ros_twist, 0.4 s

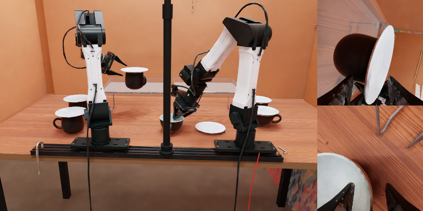R 248 -31 54, 26 43 -87, 70 -70 -13, 37. L 377 236 237, 37 -81 -45, 21 -40 89, 48. Camera -806 8 443, 95 5 -31, 5 -100 0

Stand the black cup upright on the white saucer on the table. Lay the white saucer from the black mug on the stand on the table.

right_twist: {linear: {x: 0.001, y: -0.003, z: -0.001}, angular: {x: 0.01, y: 0.01, z: 0.00}}
right_gripper: {position: 0.038}
left_twist: {linear: {x: 0.000, y: -0.001, z: 0.001}, angular: {x: 0.00, y: 0.00, z: 0.00}}
left_gripper: {position: 0.047}
